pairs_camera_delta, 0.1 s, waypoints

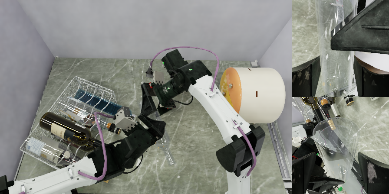R 15 62 733, -71 47 53, 60 1 80, 87. L 37 106 724, 38 -53 76, 59 -49 -64, 61. Camera 900, -2 -50 -87

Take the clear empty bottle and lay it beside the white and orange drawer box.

R: position x=-3 y=+6 z=+6 rotation rx=-1.1 ry=+0.9 rz=-1.6 | L: position x=-1 y=+0 z=+1 rotation rx=-0.5 ry=+0.1 rz=+0.3 grip=-41
